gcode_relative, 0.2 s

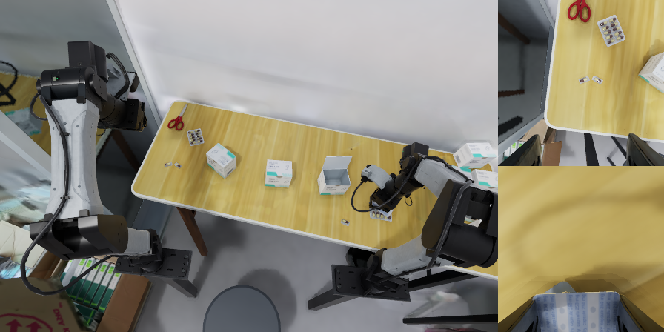R 249 -354 29, 9 11 -99, 78 -63 0, 52. L 271 355 301, 44 -1 -90, 0 -100 2, 56. Camera -156 41 862, 51 2 -86, 9 -100 2

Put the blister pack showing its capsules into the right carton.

T1 G91 G1 X0.3 Y3.0 Z29.5 A1.6 B-6.4 C-5.2 S48.3
T2 G91 G1 X0.0 Y0.0 Z0.0 A0.0 B0.0 C0.0 S56.4
